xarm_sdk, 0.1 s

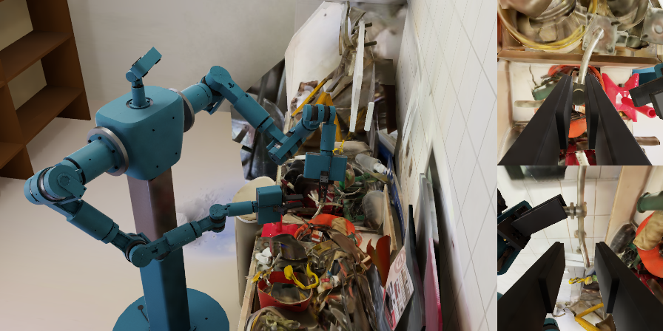R 513 219 239, 71 71 0, -1 2 -100, 26. L 590 244 271, 15 -34 -93, -91 -40 0, 10. Base. Head 21 48. Camera 1148 -1065 1366, -46 69 -56, 83 55 0
right.set_servo_cartesian([513.0, 219.4, 239.2, -89.8, 1.0, -45.0])
right.set_gripper_position(302)
left.set_servo_cartesian([589.8, 244.4, 270.9, 179.8, -22.0, -66.1])
left.set_gripper_position(116)
base.move(0.0, 0.0, 0.0)
head.move(20.6, 47.6)

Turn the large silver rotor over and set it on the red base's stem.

right.set_servo_cartesian([528.7, 240.3, 238.3, -89.6, 1.5, -44.8])
right.set_gripper_position(304)
left.set_servo_cartesian([589.8, 244.3, 270.7, 179.8, -22.1, -66.0])
left.set_gripper_position(0)
head.move(20.4, 47.5)
